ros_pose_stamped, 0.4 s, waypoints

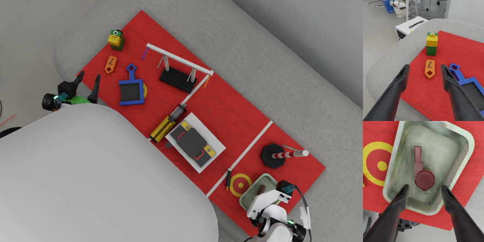R 243 -239 48, 25 8 -97, 33 -94 0, 41. L 164 307 114, 83 50 -25, 52 -85 0, 40. Camera 168 -14 795, 11 11 -99, 69 -72 0
right_pose: {position: {x: 0.2428, y: -0.2386, z: 0.0480}, orientation: {x: -0.977, y: -0.165, z: -0.130, w: 0.021}}
right_gripper: {position: 0.0412}
left_pose: {position: {x: 0.1639, y: 0.3067, z: 0.1142}, orientation: {x: -0.762, y: -0.215, z: -0.588, w: 0.165}}
left_gripper: {position: 0.0402}

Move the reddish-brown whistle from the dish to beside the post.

right_pose: {position: {x: 0.2486, y: -0.2358, z: 0.0246}, orientation: {x: -0.977, y: -0.165, z: -0.131, w: 0.022}}
right_gripper: {position: 0.0369}
left_pose: {position: {x: 0.1640, y: 0.3069, z: 0.1141}, orientation: {x: -0.763, y: -0.215, z: -0.587, w: 0.165}}
left_gripper: {position: 0.0403}
